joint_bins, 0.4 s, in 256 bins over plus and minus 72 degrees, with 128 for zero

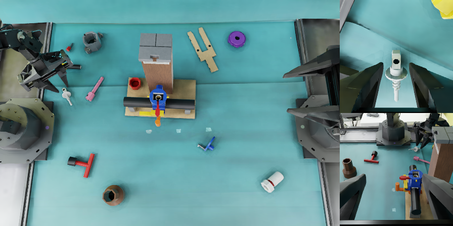R joints 2 -64 53 -7 22 8, -2 -213 347, 2 98 -18, 100 -2 0, 60. L joints 70 -10 58 -19 53 -42, 141 359 29, -25 -17 -95, 55 -83 1, 27. Camera -158 -3 784, 26 2 -96, 0 -100 -2

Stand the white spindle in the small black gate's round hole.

128 128 128 128 128 128 229 127 131 129 126 123 129 108
